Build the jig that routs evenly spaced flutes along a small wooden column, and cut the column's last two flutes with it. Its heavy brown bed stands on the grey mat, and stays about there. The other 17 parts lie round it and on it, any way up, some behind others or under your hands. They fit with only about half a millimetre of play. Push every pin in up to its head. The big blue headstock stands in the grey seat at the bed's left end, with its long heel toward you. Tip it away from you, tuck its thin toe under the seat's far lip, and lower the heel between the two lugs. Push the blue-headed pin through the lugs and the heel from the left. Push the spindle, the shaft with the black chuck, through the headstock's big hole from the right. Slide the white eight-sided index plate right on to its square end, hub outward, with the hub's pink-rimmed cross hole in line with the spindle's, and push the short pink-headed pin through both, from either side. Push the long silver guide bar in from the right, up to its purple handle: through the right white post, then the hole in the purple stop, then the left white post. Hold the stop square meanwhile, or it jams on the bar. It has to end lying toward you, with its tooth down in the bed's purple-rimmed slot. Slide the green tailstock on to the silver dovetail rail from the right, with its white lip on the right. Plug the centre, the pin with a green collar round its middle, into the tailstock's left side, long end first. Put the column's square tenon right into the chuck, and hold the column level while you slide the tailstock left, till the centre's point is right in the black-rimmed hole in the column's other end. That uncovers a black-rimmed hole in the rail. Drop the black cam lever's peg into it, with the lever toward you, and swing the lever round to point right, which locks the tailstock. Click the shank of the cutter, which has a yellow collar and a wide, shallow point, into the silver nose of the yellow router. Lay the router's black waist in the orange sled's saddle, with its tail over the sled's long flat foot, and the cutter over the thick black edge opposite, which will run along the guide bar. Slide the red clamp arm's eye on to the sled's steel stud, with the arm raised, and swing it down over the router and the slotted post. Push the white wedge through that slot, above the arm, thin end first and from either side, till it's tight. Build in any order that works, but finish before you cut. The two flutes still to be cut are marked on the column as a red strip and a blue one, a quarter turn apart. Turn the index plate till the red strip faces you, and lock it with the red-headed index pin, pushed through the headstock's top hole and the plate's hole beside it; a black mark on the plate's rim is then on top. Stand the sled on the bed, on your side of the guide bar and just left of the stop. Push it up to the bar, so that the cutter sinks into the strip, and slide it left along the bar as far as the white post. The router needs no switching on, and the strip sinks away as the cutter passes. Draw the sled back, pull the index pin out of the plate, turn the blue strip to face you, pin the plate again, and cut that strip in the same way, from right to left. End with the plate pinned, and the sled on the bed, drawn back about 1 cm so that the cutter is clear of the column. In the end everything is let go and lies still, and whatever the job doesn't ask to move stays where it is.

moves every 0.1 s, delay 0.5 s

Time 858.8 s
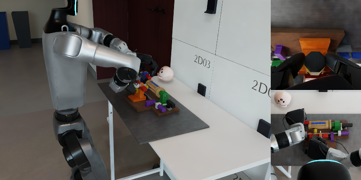C524 R494616511556579527457500590033e494566447 L513607530522596481590487541031e455560543

R500501502
hold
hold
hold
